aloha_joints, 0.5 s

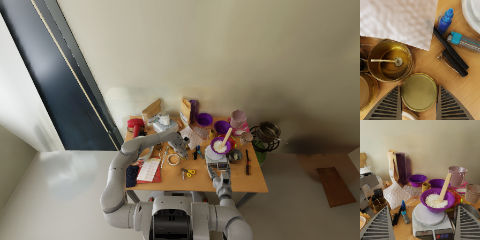R joints -143 4 9 -166 5 -25 7, 355 -263 237, 93 0 -37, 0 -100 0, 119. L joints -5 15 98 -70 -110 55 31, 538 -43 17, 19 -16 -97, -64 -76 0, 68. Camera -124 -30 1293, 63 2 -78, 2 -100 0
[-0.089, 0.256, 1.702, -1.225, -1.928, 0.966, 0.535, 0.57, -2.499, 0.076, 0.155, -2.903, 0.082, -0.439, 0.114, 0.99]

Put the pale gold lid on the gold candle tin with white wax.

[-0.098, 0.273, 1.696, -1.253, -1.952, 0.972, 0.560, 0.53, -2.499, 0.076, 0.155, -2.903, 0.082, -0.439, 0.114, 0.99]
